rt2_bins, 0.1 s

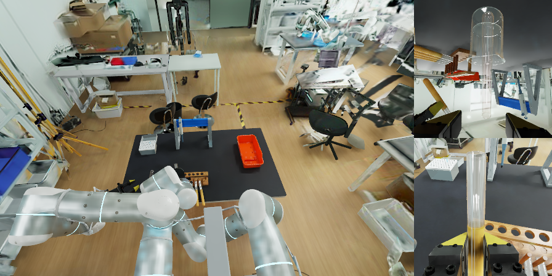R 562 170 190, 73 21 -65, 22 -97 -7, 18. L 553 446 160, 57 -81 -14, 82 57 0, 44. Camera -112 23 1243, 69 -5 -72, -8 -100 -1

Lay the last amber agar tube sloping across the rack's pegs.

0 124 127 122 124 145 119 255 128 128 128 128 128 128 119
